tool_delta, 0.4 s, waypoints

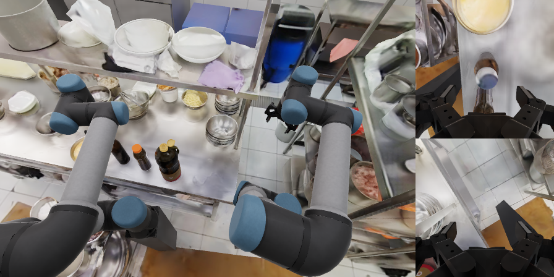R 327 732 533, 0 100 2, 77 1 -64, 85. L -437 768 508, 0 100 0, 23 0 97, 85. Camera 1047, 2 85 53, 100 -2 0

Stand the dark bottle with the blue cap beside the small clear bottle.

L501500492499500500499
